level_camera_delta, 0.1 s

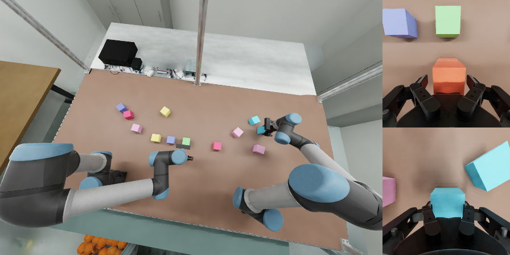R 621 910 232, -1 100 0, 18 0 98, 52. L -60 849 8, -1 100 0, 99 1 -14, 85. Camera 959, 0 96 27, 100 0 0

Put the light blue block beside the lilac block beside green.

R500481501500500500460 L501487500500500499500
